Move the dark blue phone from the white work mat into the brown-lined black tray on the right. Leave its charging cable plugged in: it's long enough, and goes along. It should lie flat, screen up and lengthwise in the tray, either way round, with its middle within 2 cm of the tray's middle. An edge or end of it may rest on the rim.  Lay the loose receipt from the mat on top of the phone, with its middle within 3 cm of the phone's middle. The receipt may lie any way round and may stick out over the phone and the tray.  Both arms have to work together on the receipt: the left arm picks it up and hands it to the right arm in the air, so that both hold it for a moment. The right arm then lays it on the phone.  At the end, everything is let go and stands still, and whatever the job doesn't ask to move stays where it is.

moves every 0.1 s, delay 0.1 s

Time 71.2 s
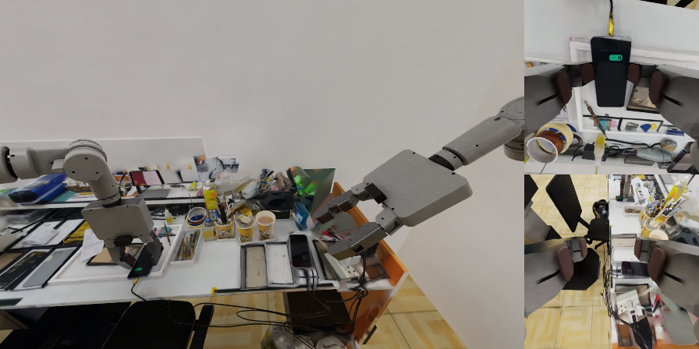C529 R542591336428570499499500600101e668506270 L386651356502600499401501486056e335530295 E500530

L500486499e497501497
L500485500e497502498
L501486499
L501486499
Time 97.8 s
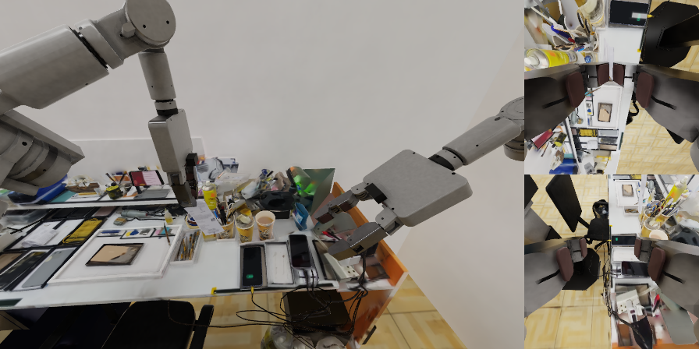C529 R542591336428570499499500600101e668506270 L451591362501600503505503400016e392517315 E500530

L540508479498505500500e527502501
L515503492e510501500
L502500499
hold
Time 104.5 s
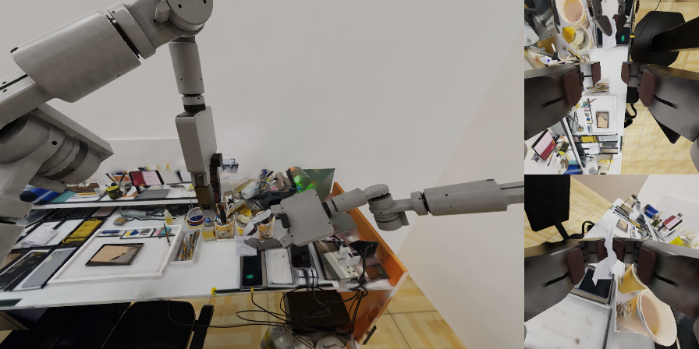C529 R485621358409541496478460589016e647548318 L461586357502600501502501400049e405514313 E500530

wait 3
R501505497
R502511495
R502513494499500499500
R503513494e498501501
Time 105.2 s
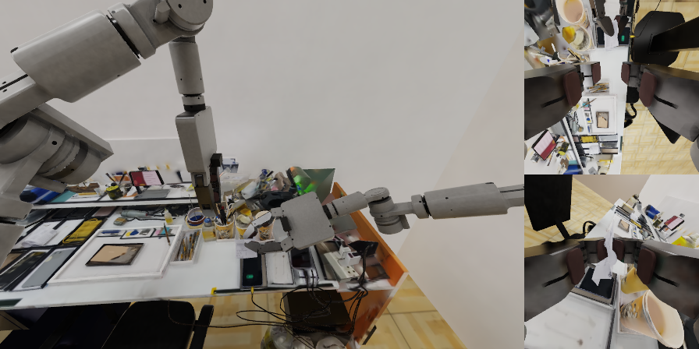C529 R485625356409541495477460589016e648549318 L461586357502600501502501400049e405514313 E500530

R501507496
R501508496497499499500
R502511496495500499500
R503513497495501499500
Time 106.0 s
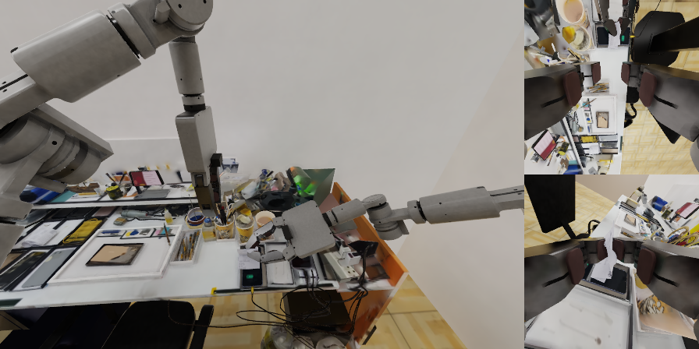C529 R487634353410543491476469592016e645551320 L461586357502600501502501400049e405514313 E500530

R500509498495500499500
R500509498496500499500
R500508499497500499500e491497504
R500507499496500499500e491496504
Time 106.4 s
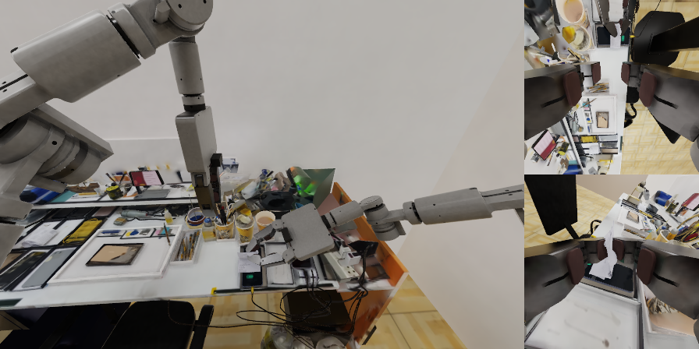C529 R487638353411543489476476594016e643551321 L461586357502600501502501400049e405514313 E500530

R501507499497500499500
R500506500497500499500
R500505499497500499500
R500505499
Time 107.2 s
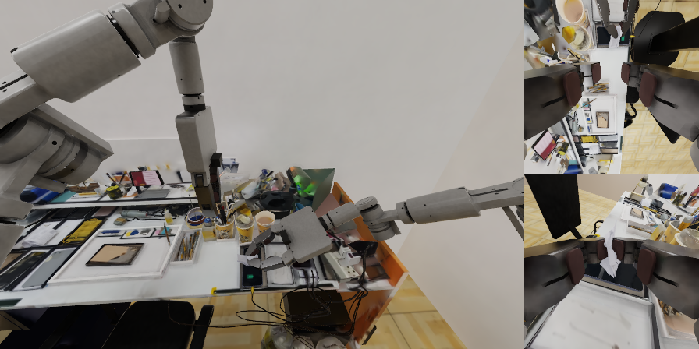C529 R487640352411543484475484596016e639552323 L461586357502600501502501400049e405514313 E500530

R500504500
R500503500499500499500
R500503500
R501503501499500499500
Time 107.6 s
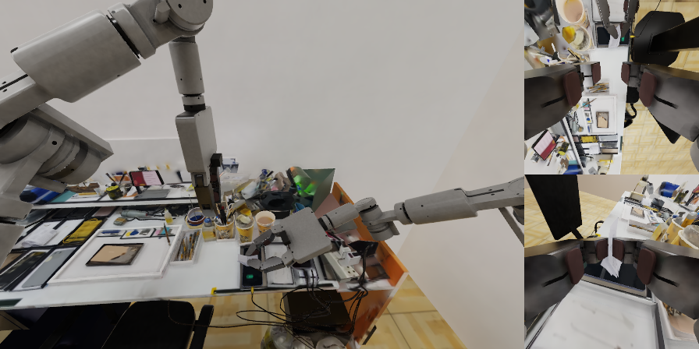C529 R487642351411544484475485596016e638552323 L461586357502600501502501400049e405514313 E500530

R501503501
R500503501498500500500
R500503500
R500503500
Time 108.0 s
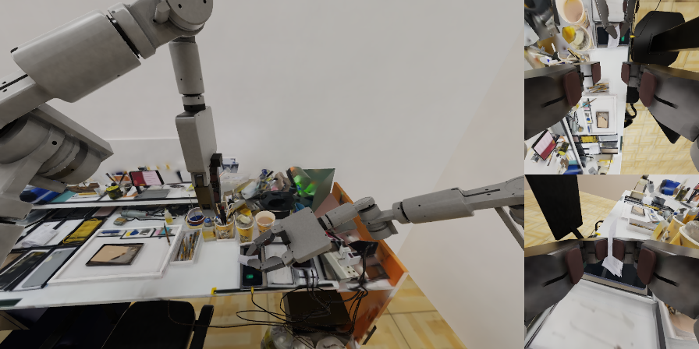C529 R487642352412543483475487596016e637553324 L461586357502600501502501400049e405514313 E500530

R501502501499500499500
R500502500
R500504500499500499500
R500502500
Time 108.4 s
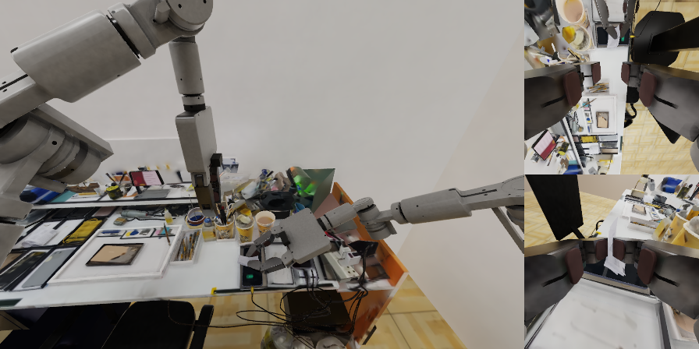C529 R487644352412544482475489596016e636553324 L461586357502600501502501400049e405514313 E500530

hold
hold
hold
hold
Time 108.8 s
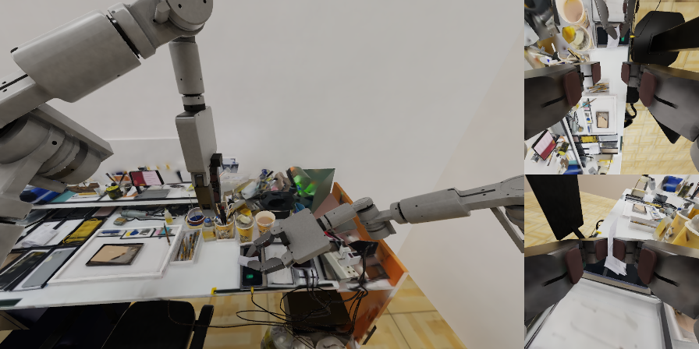C529 R487644352412544482475489596016e635553324 L461586357502600501502501400049e405514313 E500530

R500500503499500500521
R500500504499500500521
R500494502500500500506
R500488500
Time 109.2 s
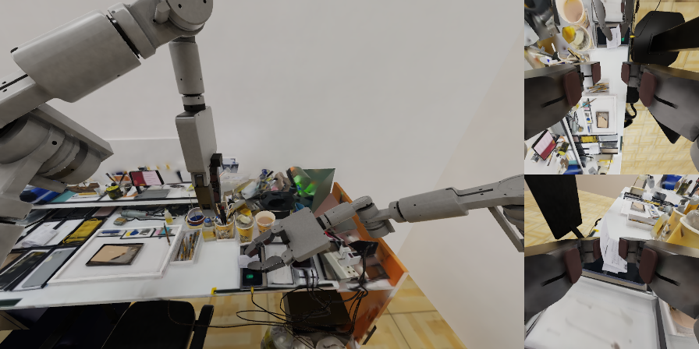C529 R488644354412545483475490596034e635552324 L461586357502600501502501400049e405514313 E500530

R500485499
R500484499
R499485499
R500485500
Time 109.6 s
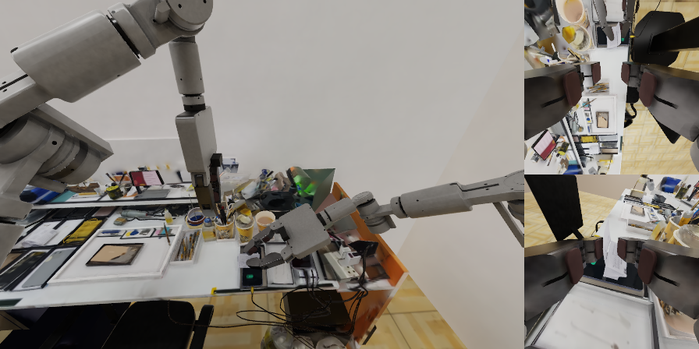C529 R487638353412545482475490596036e635549324 L461586357502600501502501400049e405514313 E500530

R500487500
R501488496501500500540
R501488493500500500540
R501488493500500500515
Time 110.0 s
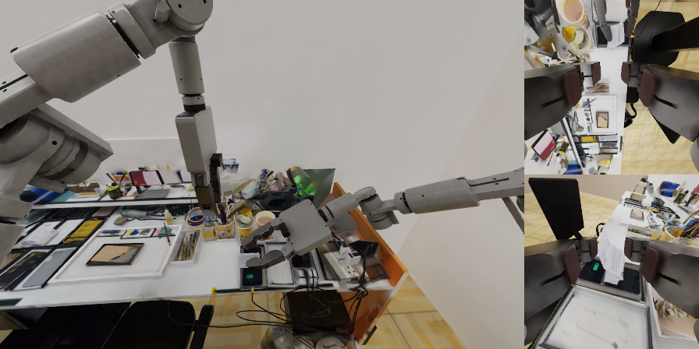C529 R487632350412544481474490596075e637545322 L461586357502600501502501400049e405514313 E500530

R501488492
R502487492
R502488493
R502492490
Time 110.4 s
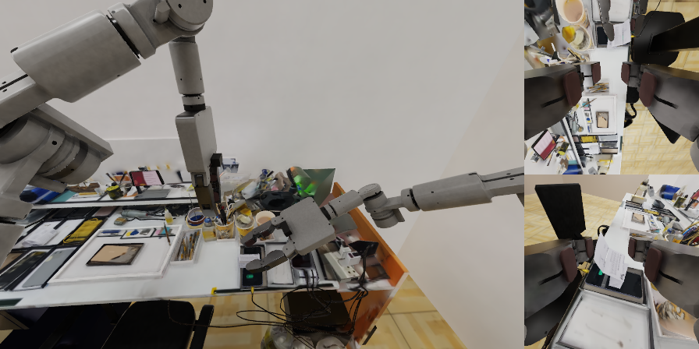C529 R487628347412545482474489596078e639541321 L461586357502600501502501400049e405514313 E500530

R502496487
R502497487
R502497486
R503497486
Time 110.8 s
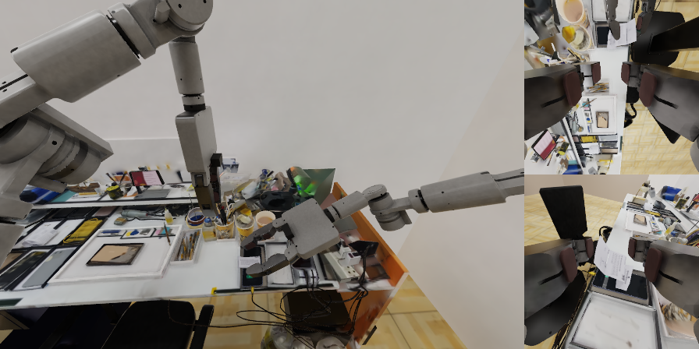C529 R488626342412545482475490596078e642539319 L461586357502600501502501400049e405514313 E500530

R503497486
R502498488
R505495494
R509491498
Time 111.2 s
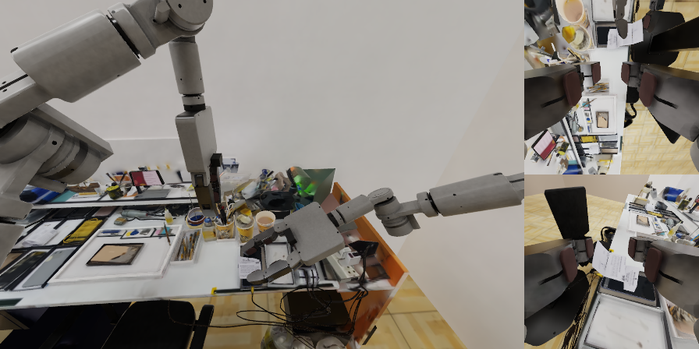C529 R490626338412545482475489596078e646538316 L461586357502600501502501400049e405514313 E500530

R510489499
R510489500
R510489500
R510490500
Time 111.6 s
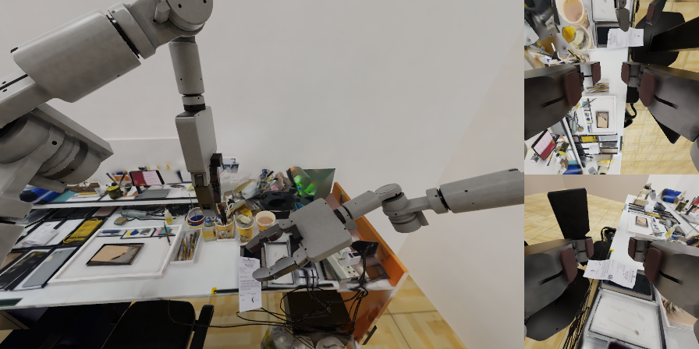C529 R494621338412545482475489596078e649534314 L461586357502600501502501400049e405514313 E500530

R510490499
R510490500
R506493500
R502497500
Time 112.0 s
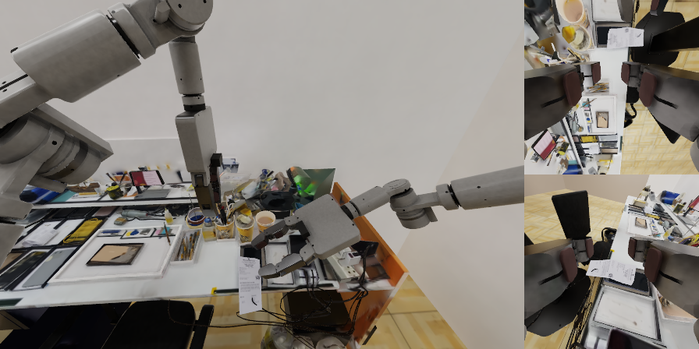C529 R498618338412545482475489596078e651532311 L461586357502600501502501400049e405514313 E500530

hold
hold
hold
hold
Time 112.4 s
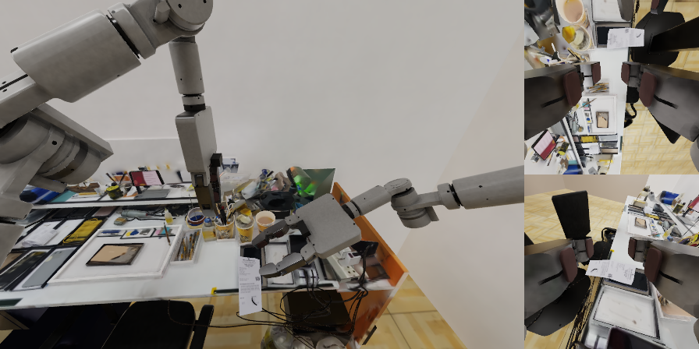C529 R498618337412545482475489596078e651530310 L461586357502600501502501400049e405514313 E500530

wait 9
R498505502499504497460
R496511503498508493460
R496510502498508492495
R496510503498508492500
R495511502498509491500
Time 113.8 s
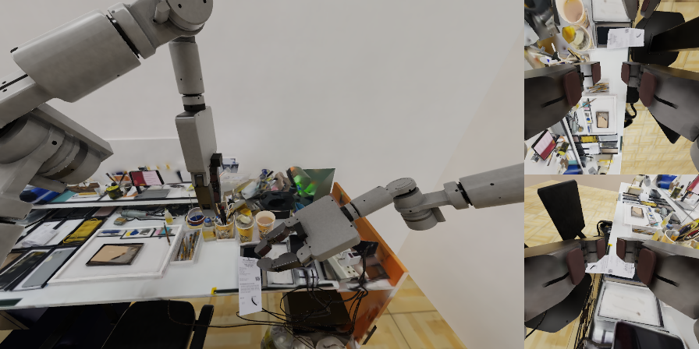C529 R497622339416554491487495599032e649525309 L461586357502600501502501400049e405514313 E500530

R496510501498508492500
R496510501499508492500
R495512502498509491500
R495510500498507492500
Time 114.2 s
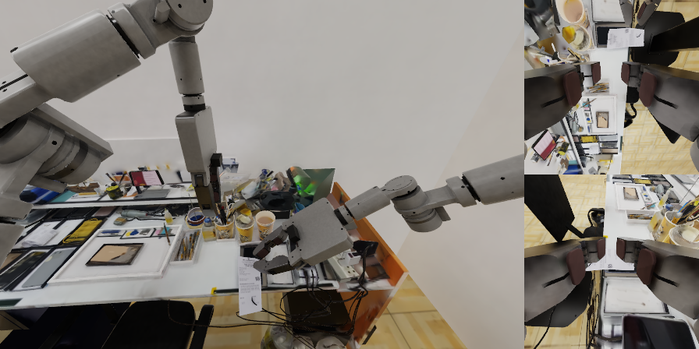C529 R495627340423564501500499600028e642515307 L461586357502600501502501400049e405514313 E500530

R495510501499507492500
R495512503498509491500
R495511501498508492500
R496510502499507492500
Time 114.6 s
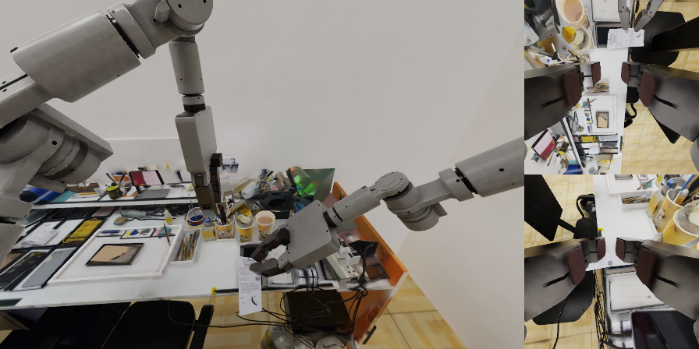C529 R492632342432573507513502599030e629505305 L461586357502600501502501400049e405514313 E500530

R496510502499506492500
R496509501499505493500e468484493
R497508502499505494500e473488494
R497507503499505495500
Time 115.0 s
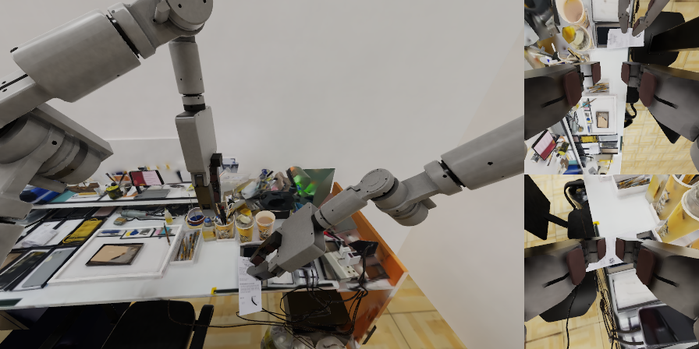C529 R491636342441580511522503598031e615497303 L461586357502600501502501400049e405514313 E500530

R497506502499505496500
R498506501500504496500
R498506501500503496500
R498505501499503496500e473491489
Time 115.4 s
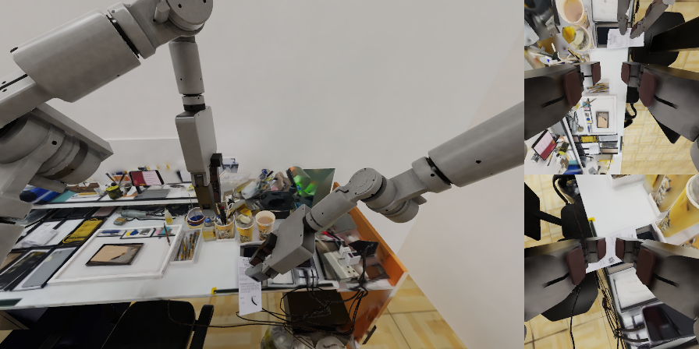C529 R490639343447583514529502596032e604493299 L461586357502600501502501400049e405514313 E500530

R498504502499503496500
R499503501500502497500
R499503501500502498500
R499503501500503498500
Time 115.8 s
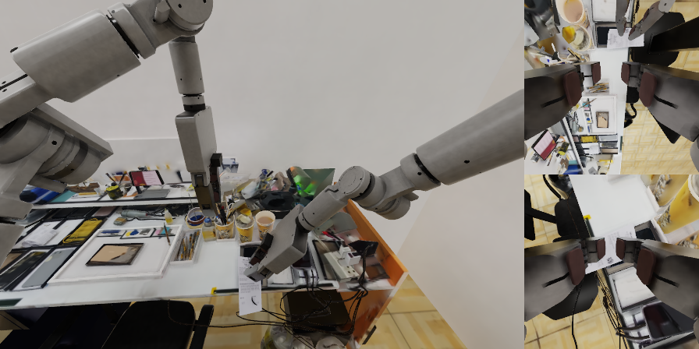C529 R489640343451586515533502594032e595490296 L461586357502600501502501400049e405514313 E500530

R499503501500502498500
R499503501499502498500
R499503501499502498500
R499502501500501498500
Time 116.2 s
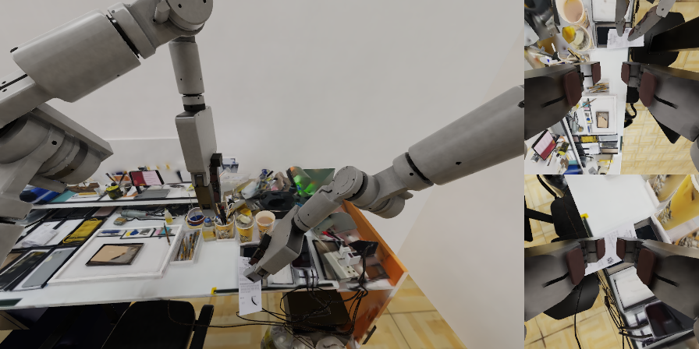C529 R489642344454587516536502593031e589489293 L461586357502600501502501400049e405514313 E500530

R499502501500501498500
R499502501500502498500
R499502501
R500502501500501499500e495501500
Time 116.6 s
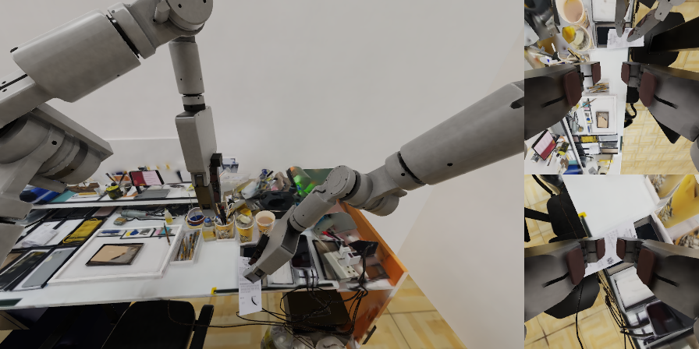C529 R488642344456588517538501593032e585489291 L461586357502600501502501400049e405514313 E500530

R500502501499502498500
R499502501
R499502502500501498500e493500498
R499503501500502498500
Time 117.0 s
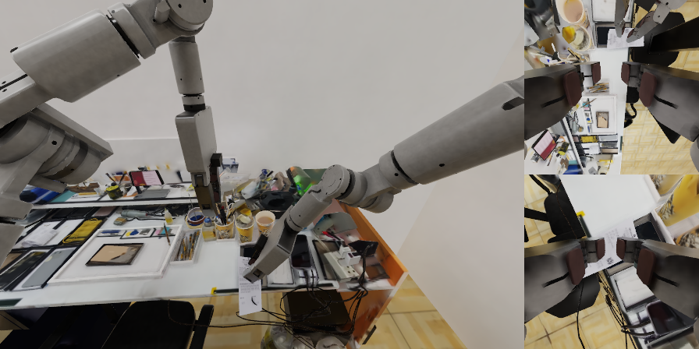C529 R488643345459590517541501591030e582489290 L461586357502600501502501400049e405514313 E500530

R499502501
hold
hold
hold
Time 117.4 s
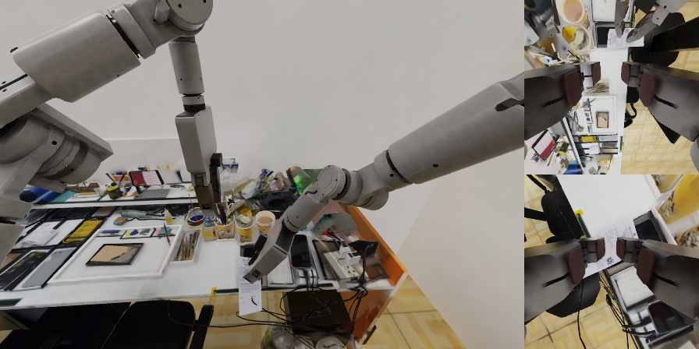C529 R488644344460590517541501591029e580489290 L461586357502600501502501400049e405514313 E500530

hold
hold
hold
hold
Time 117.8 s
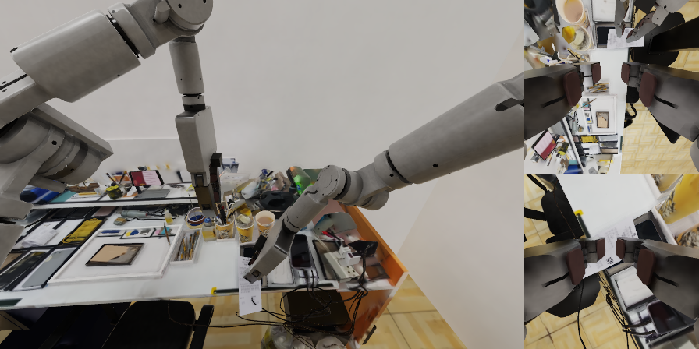C529 R488644344460590517541501591029e580489290 L461586357502600501502501400049e405514313 E500530

hold
hold
hold
hold
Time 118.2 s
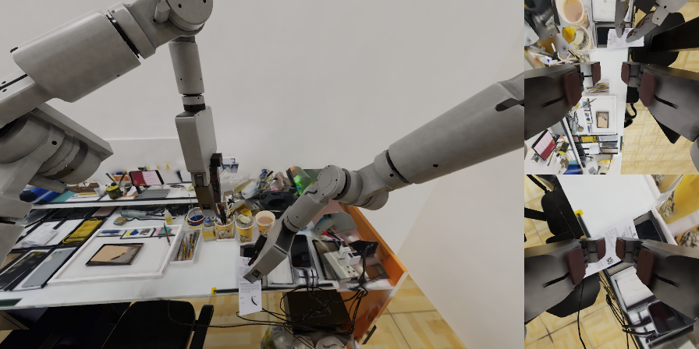C529 R488644344460590517541501591030e580489290 L461586357502600501502501400049e405514313 E500530

hold
hold
hold
hold
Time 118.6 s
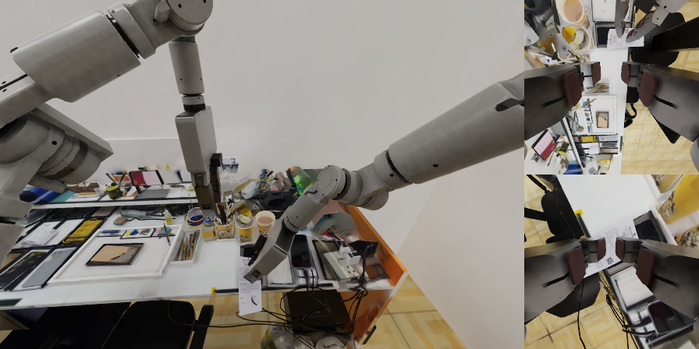C529 R488644344460590517541501591032e580489290 L461586357502600501502501400049e405514313 E500530

hold
hold
hold
hold
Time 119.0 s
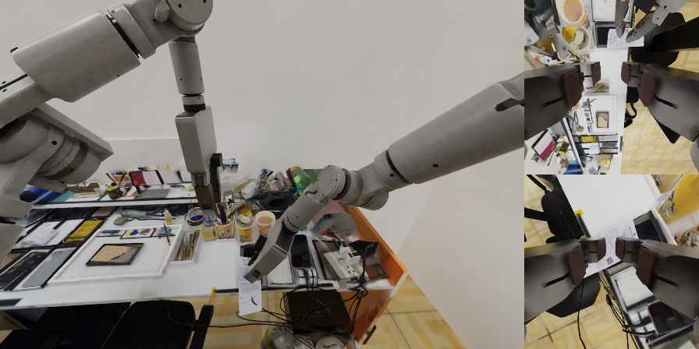C529 R488644344460590517541501591032e580489290 L461586357502600501502501400049e405514313 E500530

hold
hold
hold
hold
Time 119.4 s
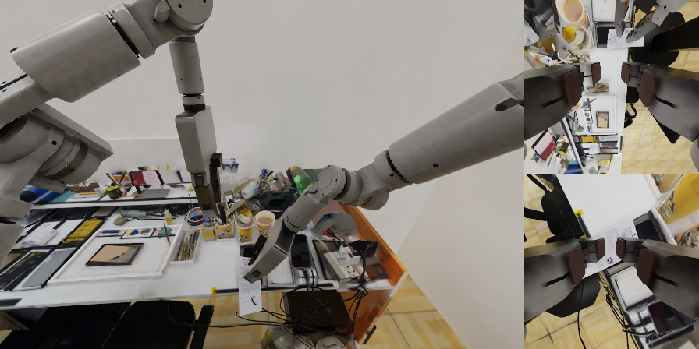C529 R488644344460590517541501591032e580489290 L461586357502600501502501400049e405514313 E500530

hold
hold
hold
hold
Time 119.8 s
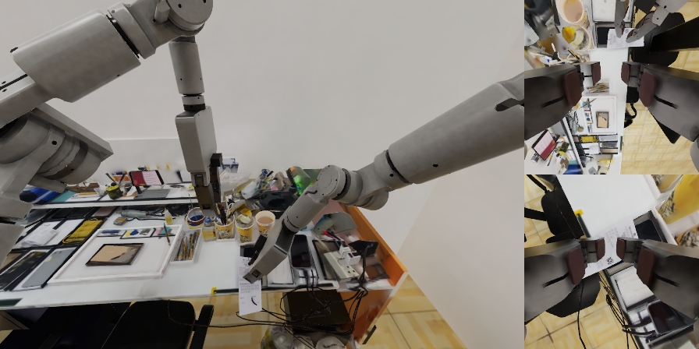C529 R488644344460590517541501591032e580489290 L461586357502600501502501400049e405514313 E500530

hold
hold
hold
hold
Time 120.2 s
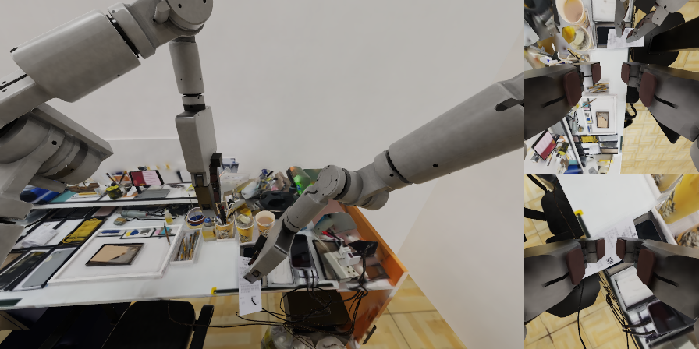C529 R488644344460590517541501591030e580489290 L461586357502600501502501400049e405514313 E500530

hold
hold
hold
hold
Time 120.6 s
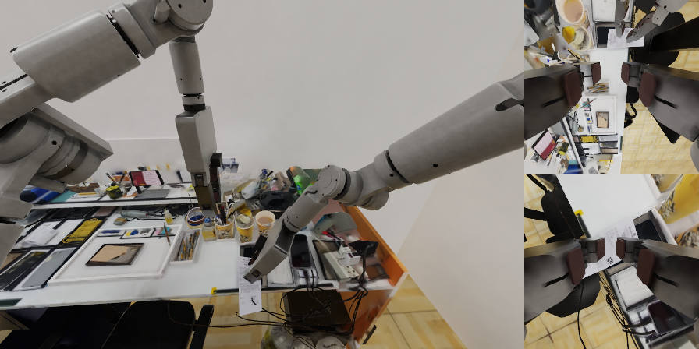C529 R488644344460590517541501591028e580489290 L461586357502600501502501400049e405514313 E500530

hold
hold
hold
hold
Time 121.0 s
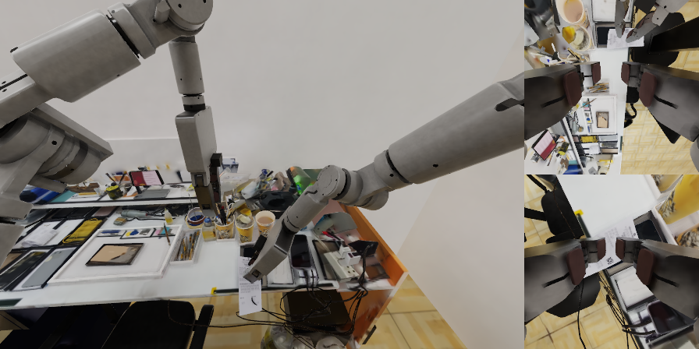C529 R488644344460590517541501591030e580489290 L461586357502600501502501400049e405514313 E500530

hold
hold
hold
hold
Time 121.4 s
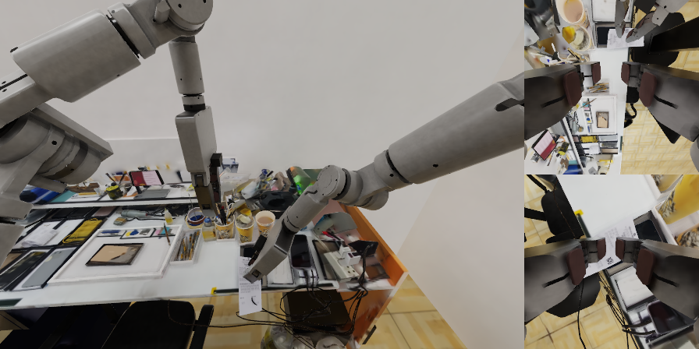C529 R488644344460590517541501591032e580489290 L461586357502600501502501400049e405514313 E500530

hold
hold
hold
hold
